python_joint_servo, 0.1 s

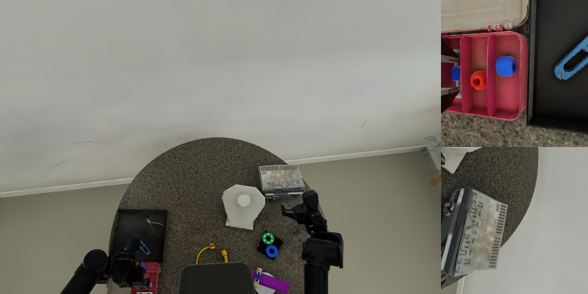R joints 11 -11 -15 -116 6 48 35, 462 -330 171, 78 22 -58, 27 -96 0, 107. L joints 11 52 -17 -102 121 71 61, 174 283 59, -20 -16 -97, 0 -99 16, 29. Camera 48 -6 1388, 48 -3 -88, -4 -100 1
right.servo_j([0.185, -0.194, -0.258, -2.032, 0.113, 0.830, 0.619])
right.gripper.move(0.107)
left.servo_j([0.199, 0.914, -0.293, -1.777, 2.105, 1.239, 1.061])
left.gripper.move(0.029)

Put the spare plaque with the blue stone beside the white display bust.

left.servo_j([0.309, 0.952, -0.233, -1.892, 1.962, 1.152, 0.917])
left.gripper.move(0.028)
